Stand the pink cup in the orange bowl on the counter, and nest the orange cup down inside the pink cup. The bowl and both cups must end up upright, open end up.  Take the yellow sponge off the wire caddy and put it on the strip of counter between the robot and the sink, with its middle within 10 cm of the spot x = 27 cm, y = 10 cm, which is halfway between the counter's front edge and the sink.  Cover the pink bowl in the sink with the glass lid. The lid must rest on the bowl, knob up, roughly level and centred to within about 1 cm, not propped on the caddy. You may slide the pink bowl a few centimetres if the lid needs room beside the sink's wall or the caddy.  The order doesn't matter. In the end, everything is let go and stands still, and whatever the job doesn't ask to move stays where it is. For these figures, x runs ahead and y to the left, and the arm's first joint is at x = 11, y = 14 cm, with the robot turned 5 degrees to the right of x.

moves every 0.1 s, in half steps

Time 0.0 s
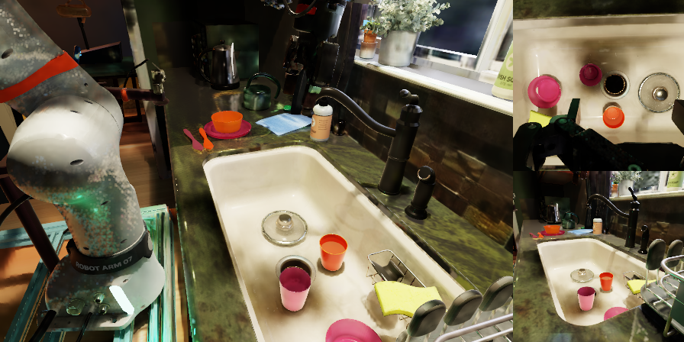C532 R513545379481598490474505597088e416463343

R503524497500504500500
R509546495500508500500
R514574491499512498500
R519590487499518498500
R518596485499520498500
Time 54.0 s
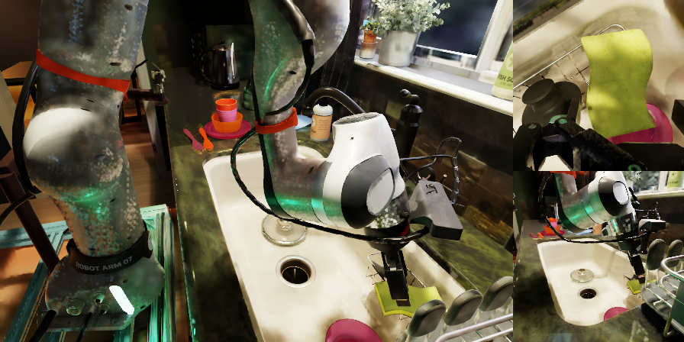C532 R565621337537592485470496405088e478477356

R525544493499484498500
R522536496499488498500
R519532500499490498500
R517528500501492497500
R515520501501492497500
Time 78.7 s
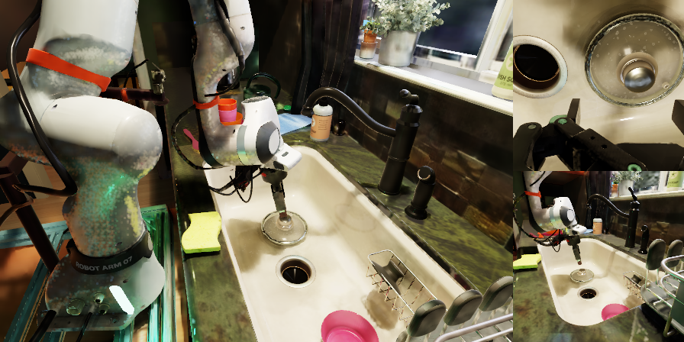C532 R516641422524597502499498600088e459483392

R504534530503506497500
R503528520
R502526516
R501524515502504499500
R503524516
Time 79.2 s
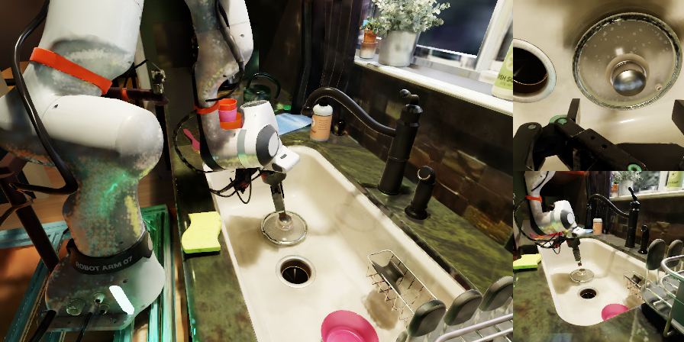C532 R517644426525597503501497600088e459486397

R502524516504504499500
R500524517
R498522513
R499518509
R499516504
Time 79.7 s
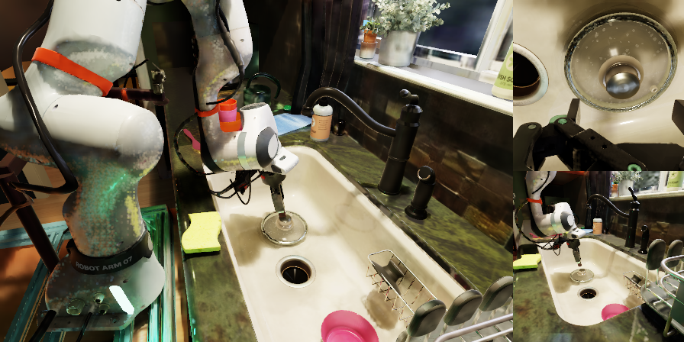C532 R517646428526597503502496600088e459488399

R499512503
R499512503
R499512503
R499510503
R500508500
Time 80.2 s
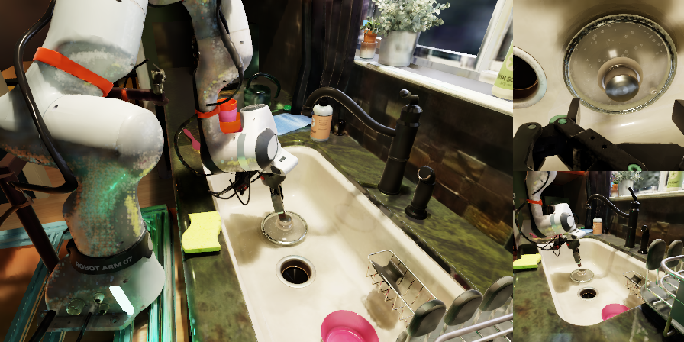C532 R517647429526597503502496600088e459489400

R500504500
hold
hold
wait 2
R504510501
R505522502
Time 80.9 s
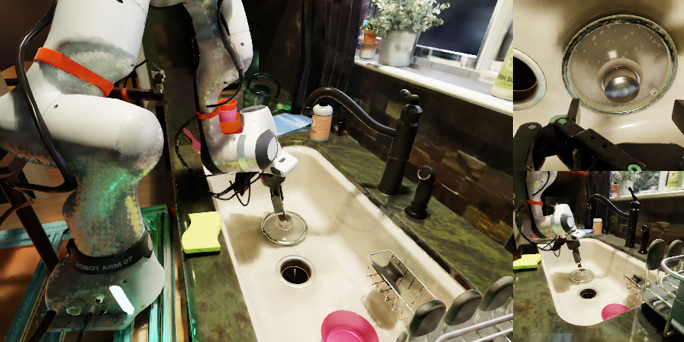C532 R517647429526597504503496600088e459490400

R508534504
R510542505
R510536503
R510534505
R510530505
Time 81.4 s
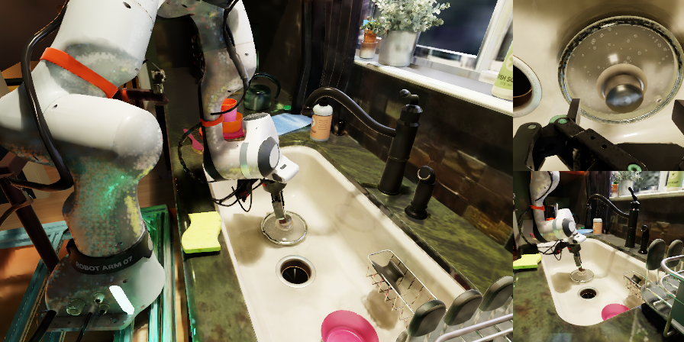C532 R518653429525597504503496600088e462495403

R508526506
R508522504
R507520502
R507520502
R507520502
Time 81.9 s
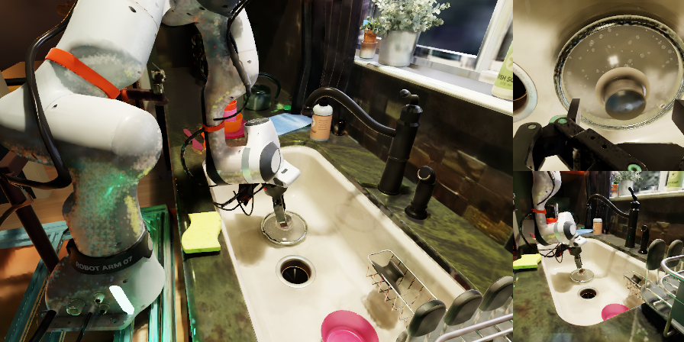C532 R519657430525597504503496600088e463498405

R507520502
R505514502
R504510501
R503506501
hold
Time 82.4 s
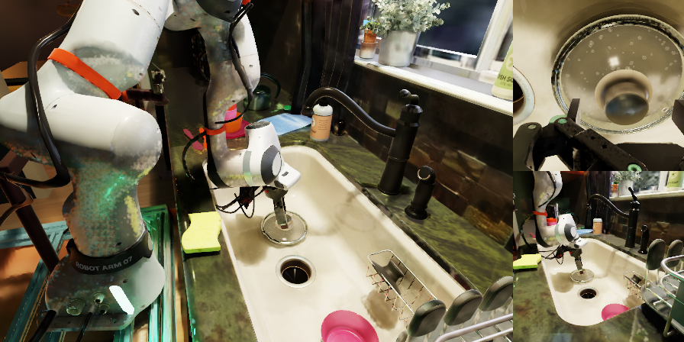C532 R519659430525597504503496600088e464500406

hold
hold
R500500500500498500460
R500500500500498500460
R500500500500498500460
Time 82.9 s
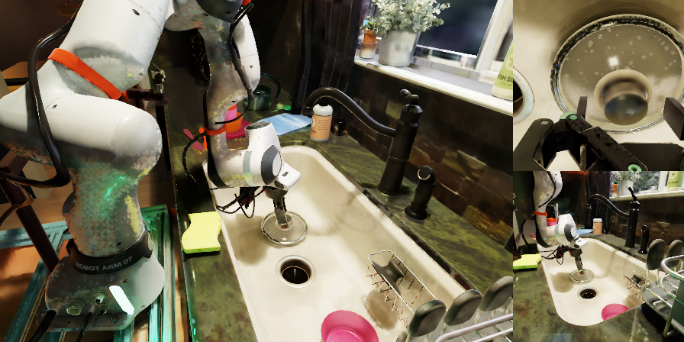C532 R519659430525597504503495600070e464500406

R500500500500498500460
R500500500500498500460
R500500500500498500460
R500498500500498500460
R499498498500498500460
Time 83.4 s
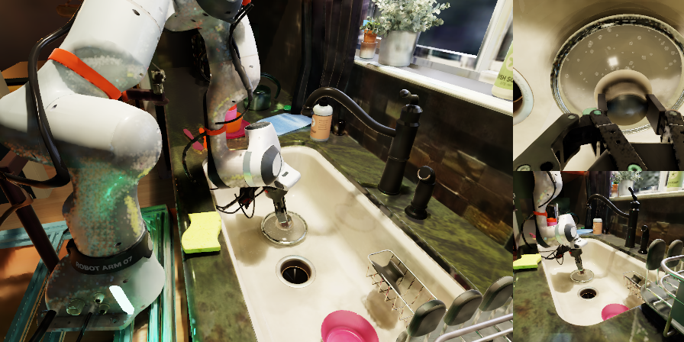C532 R519659430526597504503495600043e464500406

R501476496500498500460
R501452496500498500460
R504420463496496501490
R505390430492494501490
R504386403490496501490
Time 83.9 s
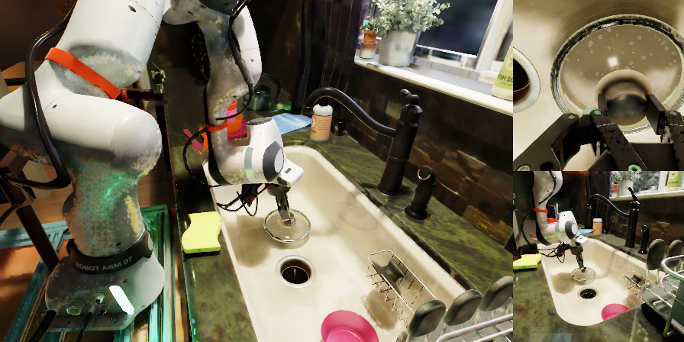C532 R522653427527596503501496600043e464496403

R500392392491500503490
R492406393491502505490
R485430421494502506490
R485440422494502506490
R490444419494504506490
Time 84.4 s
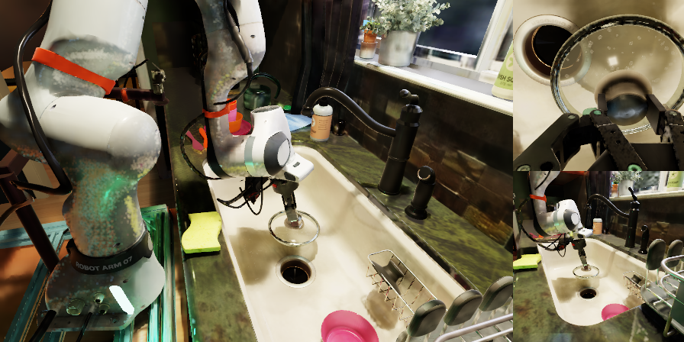C532 R524643411526597499502500600043e463485392

R496444406494506506490
R496450423496506506490
R497452420496508506490
R497456418496508508490
R500456409496510508490
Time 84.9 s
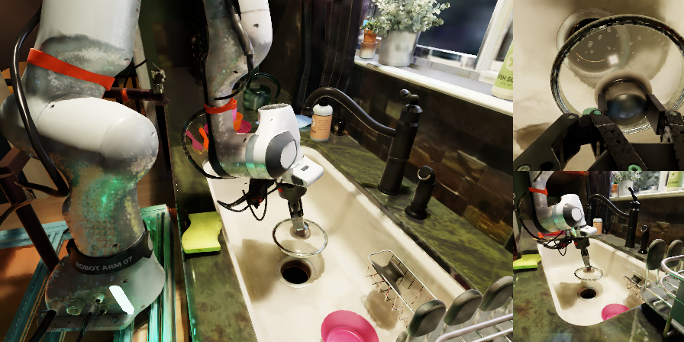C532 R527638396523597495507503600042e465480384

R497462427498508507490
R498462422498510507490
R499464420498512507490
R500466411498514507490
R497468431500510506490
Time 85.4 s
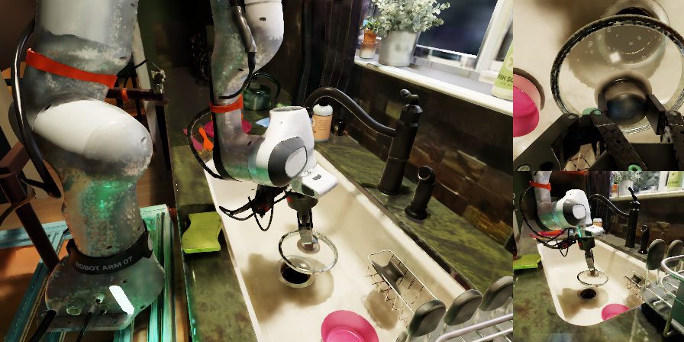C532 R530636381520598492515505599042e468477375

R498472429500510506490
R499474426501510504490
R504476416501512504490
R500476434501510504490
R504478433501510502490
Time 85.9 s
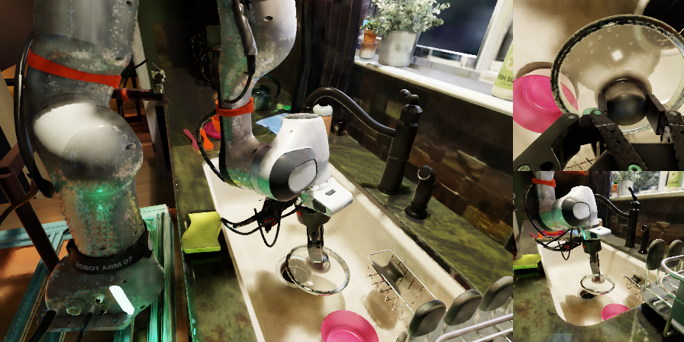C532 R533635366518598490523506597042e471476367

R508480432503510501490
R513484423502510499490
R510484439502508499490
R518486436502508495490
R524492436502506493490
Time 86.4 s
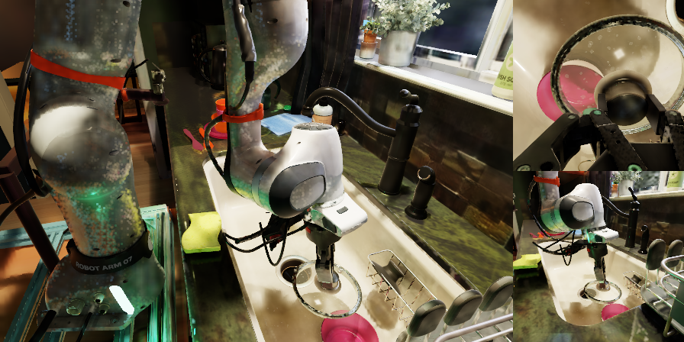C532 R536635353518598489530505595042e474476361

R529496432502506493490
R526500440500504494490
R527506444500504494490
R526508455499502492490
R526508459499500492490
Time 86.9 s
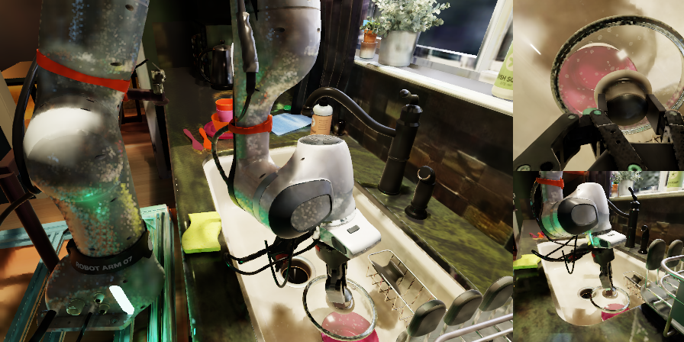C532 R540635342522597489534503594042e478478358

R523508464498500494490
R520506467498500494490
R517502475
R516500479
R514498480499498496490
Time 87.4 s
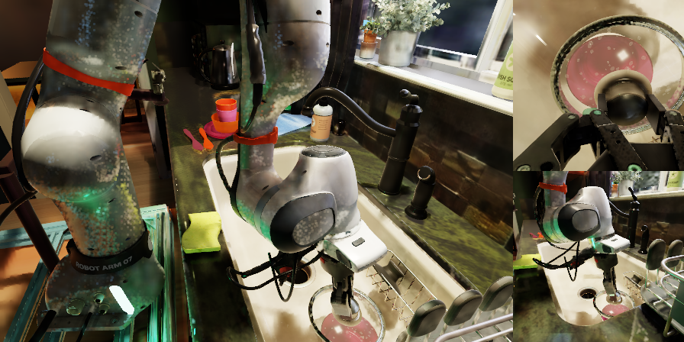C532 R542637338524596488536503593042e482481357

R516498479
R516498479498498494490
R515498478498498494490
R511498483
R509496488
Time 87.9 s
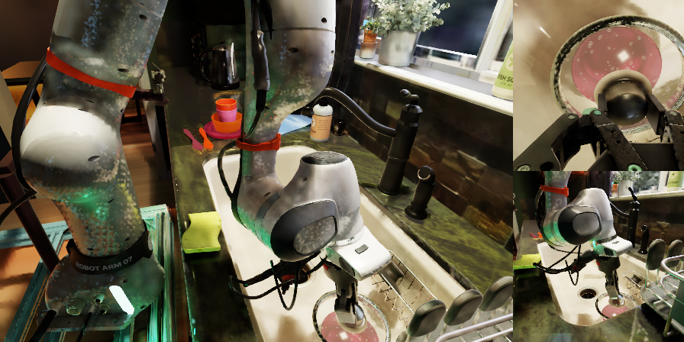C532 R543638335525596488536502593042e484482357

R508494493
R509492495
R507490495
R507490495
R505492496
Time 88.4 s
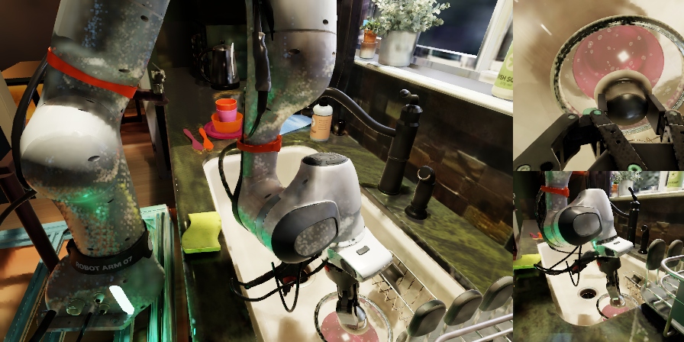C532 R544638334526596488536502593042e485483357

R502494499
R501494502
R499496504
R499496504
R499496504
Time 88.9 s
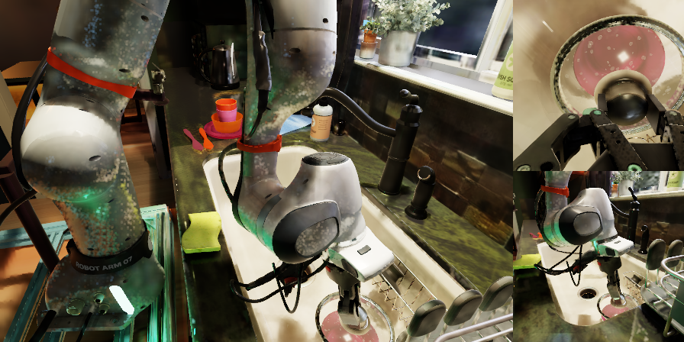C532 R545638334527596488535503594042e484483358

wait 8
R496500499
R496502499
R496502499
R496502499
hold
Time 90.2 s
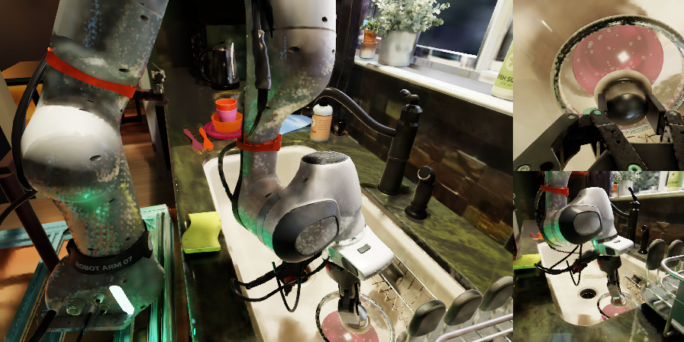C532 R545638334527596488535502594042e484482358

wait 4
R500510500
R500520500498500501490
R501532502
R501540502
R503540501
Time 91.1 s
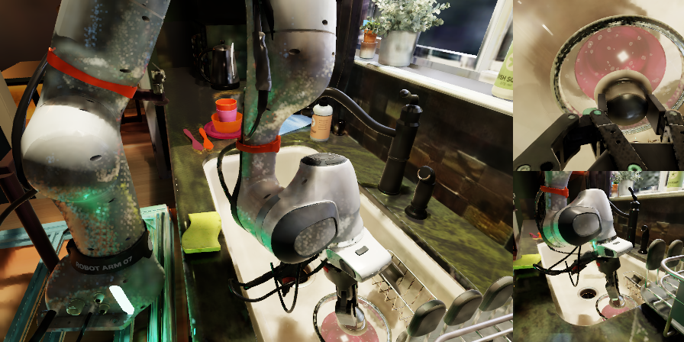C532 R543639334525596487535503594042e485483358

R507542502
R513540502
R516540503
R518536502
R518536502
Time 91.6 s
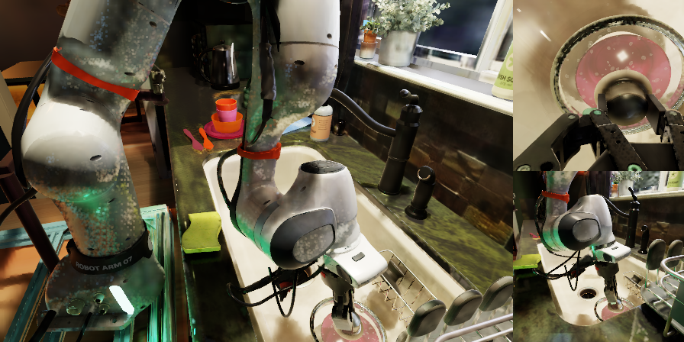C532 R542643334524596487535504594042e488486360

R518536502
R516536503
R516532503
R516528503
R515524501
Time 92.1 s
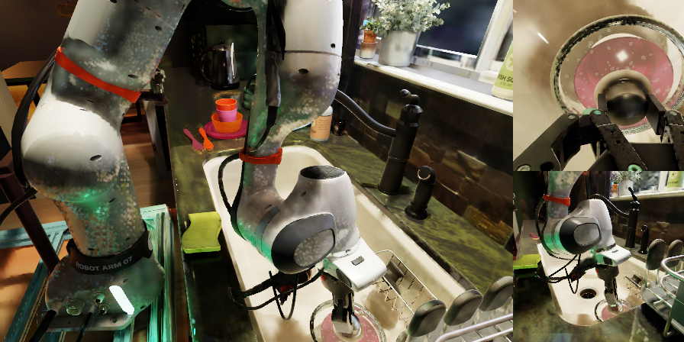C532 R543645334524596486535504594042e490488361

R515520501
R513520502
R511518502
R506516500
R504510499
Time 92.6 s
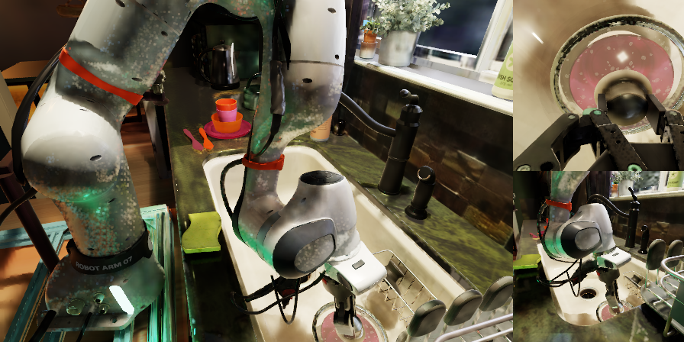C532 R544647334526596487535503594042e492491362

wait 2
R500494500
R498494501
R498494501
R498494501
R498494501
R498494501
R498494501
R498494501
R498494501501500502540
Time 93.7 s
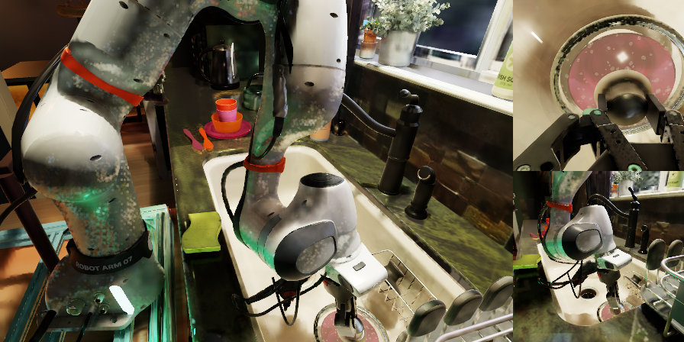C532 R545648334526596487535503594042e492492362

R496494501501500502540
R496496499499500503540
R491500499499500503538
R488504496499500504529
R490506495499500504520
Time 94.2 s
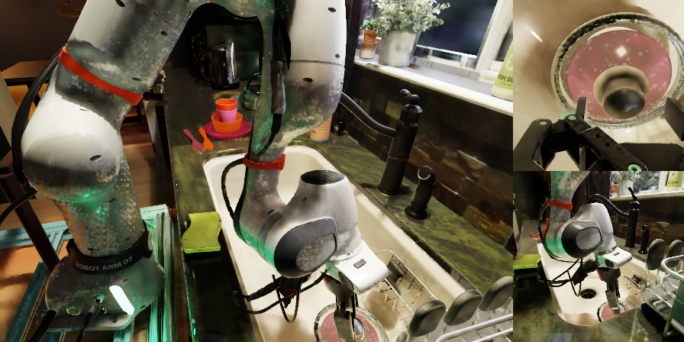C532 R545647334526596487535503594081e492491362

R494506496499500503511
R498504501
hold
hold
hold
hold
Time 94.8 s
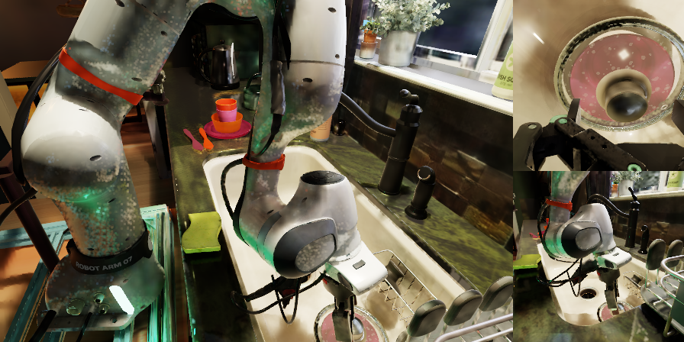C532 R544647334526596487535504593088e492491362

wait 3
R498478501
R496456501
R491414503
R485378505
R480362509
R474360516
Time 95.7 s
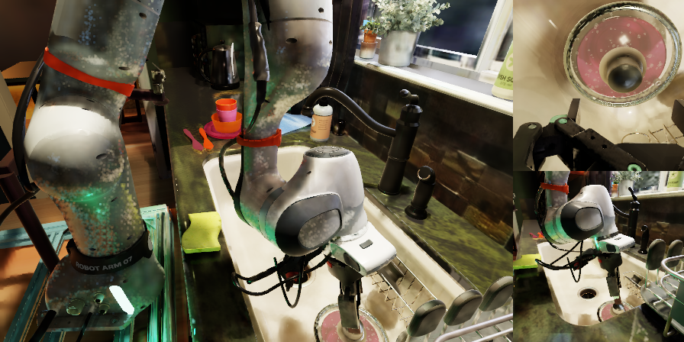C532 R545633333526595485536505593088e481480358

R472384518
R472410518
R476446515
R482470510
R489486506
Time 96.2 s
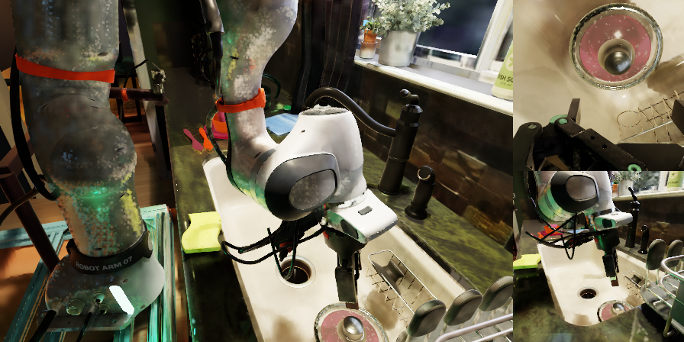C532 R542620335526596486536504593088e465469353

R495494504
R498494501
R500494500
R501494502
R501496502
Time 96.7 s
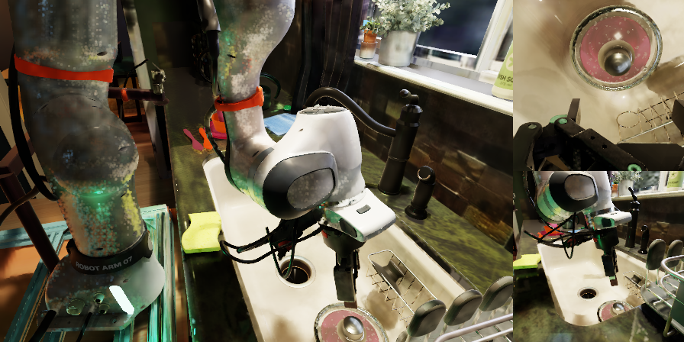C532 R541620336526596486535504594088e464469352

hold
hold
hold
hold
hold
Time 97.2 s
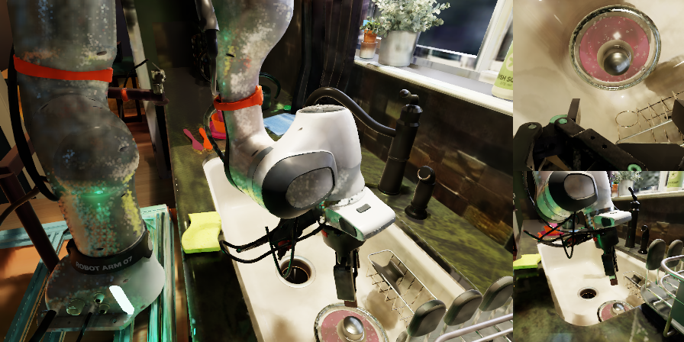C532 R541620336526596487535504594088e463468352

hold
hold
hold
hold
hold
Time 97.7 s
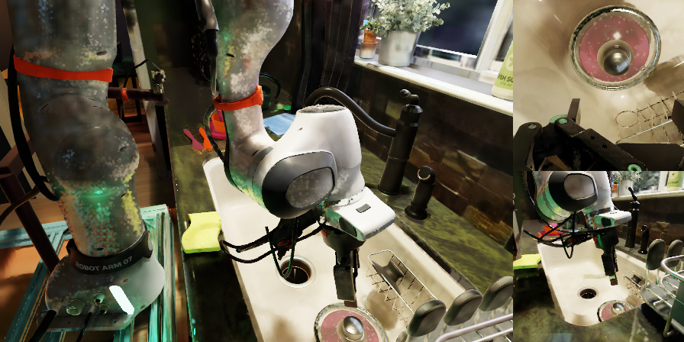C532 R541620336526596487535504594088e463468352

hold
hold
hold
hold
hold
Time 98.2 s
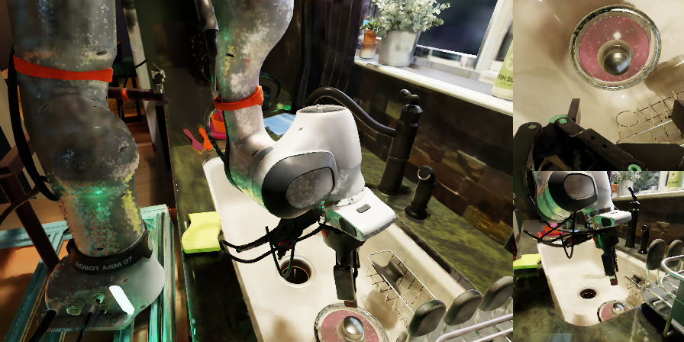C532 R541620336526596487535504594088e463468352

done
